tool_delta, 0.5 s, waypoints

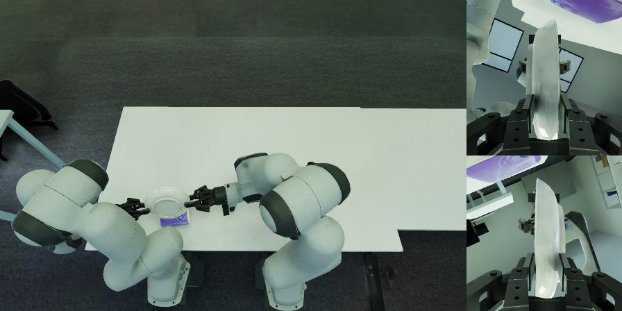R -187 990 322, -98 0 -19, 17 -40 -90, 24. L -360 991 294, 98 0 18, -16 40 90, 25. Camera 1172, 0 88 48, 100 0 0

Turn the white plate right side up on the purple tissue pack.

R499498501501500378490 L501500501500500622490
